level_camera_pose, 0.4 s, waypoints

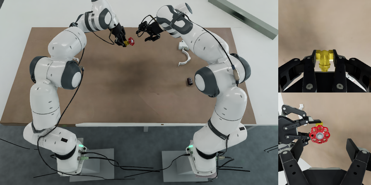R 11 939 854, -72 68 8, 68 73 -10, 79. L -97 1006 857, 36 93 -9, 19 2 98, 39. Camera 1162, 0 90 44, 100 0 0
R503735464428568508568573490079 L476752464536593491519502598039

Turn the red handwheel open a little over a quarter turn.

R499736465425566510565575491080 L480751468542591494514500599000
